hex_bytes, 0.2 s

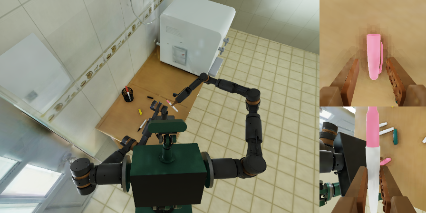R 104 1002 586, -66 66 -36, 30 67 68, 10. L 40 1172 486, 0 100 1, -100 0 -3, 25. Camera 1204, 1 87 49, 100 -1 0

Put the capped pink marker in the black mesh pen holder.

800800800800800800FFF7F680C8A58147F3808A4C
